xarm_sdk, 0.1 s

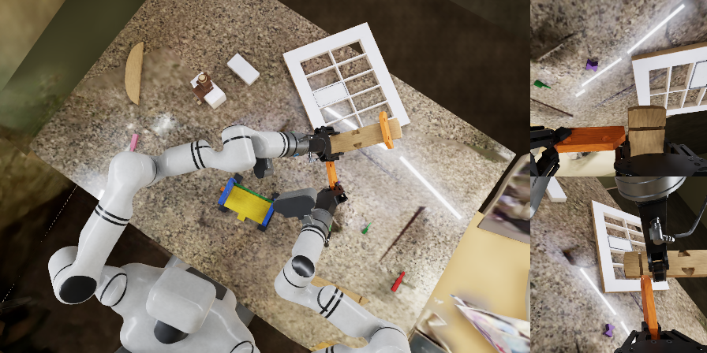R 453 -179 207, 69 -5 -72, 52 -65 55, 10. L 554 -130 214, 48 -58 -66, 78 62 2, 50. Camera 292 -54 1163, 10 5 -99, 48 -88 1
right.set_servo_cartesian([452.6, -179.3, 206.8, 142.6, -25.0, 56.7])
right.set_gripper_position(137)
left.set_servo_cartesian([554.1, -130.3, 214.3, 178.3, 48.9, 127.0])
left.set_gripper_position(685)

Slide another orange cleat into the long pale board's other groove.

right.set_servo_cartesian([454.9, -176.2, 205.7, 142.6, -24.9, 56.7])
right.set_gripper_position(99)
left.set_servo_cartesian([553.9, -130.6, 214.3, 178.3, 48.9, 127.1])
left.set_gripper_position(110)
